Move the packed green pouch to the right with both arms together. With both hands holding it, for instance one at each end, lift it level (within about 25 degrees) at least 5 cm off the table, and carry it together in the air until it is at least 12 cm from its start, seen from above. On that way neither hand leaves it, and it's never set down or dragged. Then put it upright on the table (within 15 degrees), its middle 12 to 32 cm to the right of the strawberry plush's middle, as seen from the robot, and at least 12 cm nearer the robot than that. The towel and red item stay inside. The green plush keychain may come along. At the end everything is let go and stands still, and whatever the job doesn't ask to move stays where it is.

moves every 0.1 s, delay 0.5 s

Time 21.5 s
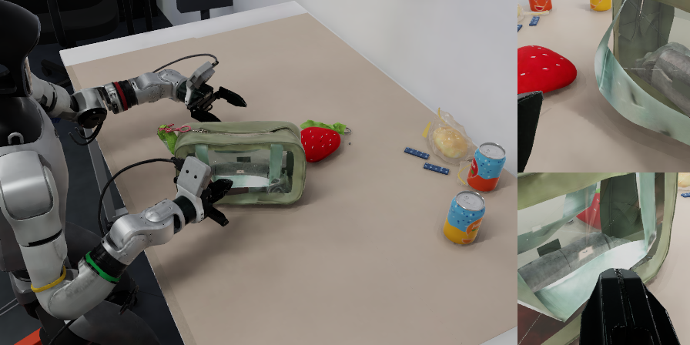C542 R489678446565512575576500435000e426689389 L489680500585512449449498414083e410674500

R497502522 L509500474
R499502519 L507500478
R499504516 L503501483
R497505512498499501500 L499502485500502500500
R495504510 L497502481500505500500
R495502509498498501500 L497499481499507500500
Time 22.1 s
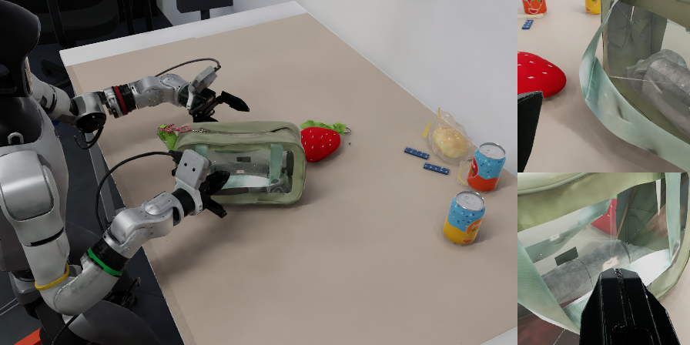C542 R487677453563509577577502437000e427690392 L492680492586512450450498414083e410676498

R494500508498497501500 L497497481499507500500
R494489508499496501500 L497486482499507500500
R495478507500496500500 L497475482499507500500
R494462508501496500500 L498459483498507498500
R492451508503495499500 L499448484498506497500
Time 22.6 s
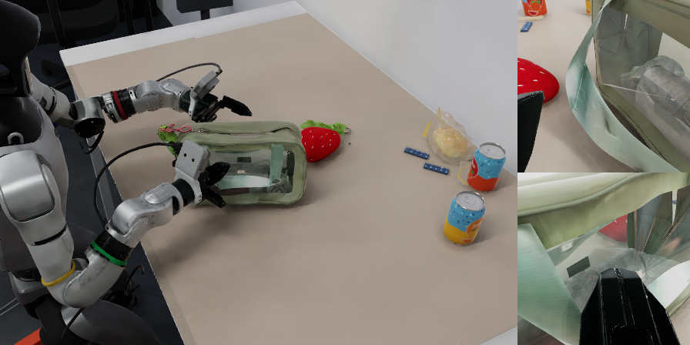C542 R488677457565510575576500435000e429690395 L493679490587512453452499412082e410677497

R490455509503494500500 L498451485497506497500
R489465509502493501500 L498458485497506498500
R489481509501493502500 L498473485497506498500
R489493510501493502500 L498484486498506498500
R490499510501493501500 L498490486498506497500
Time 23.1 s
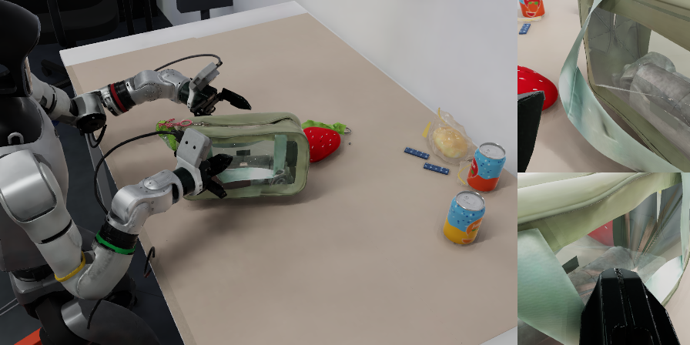C542 R489667456568512573573498432000e435689400 L492670489586515452451499413081e411675499

R491498511501493500500 L498489487498506496500
R491498511501493500500 L498489487498506496500
R491498511501493500500 L498489487498506496500
R491498511501493500500 L498489487498506496500
R491498511501493500500 L498489487498506496500
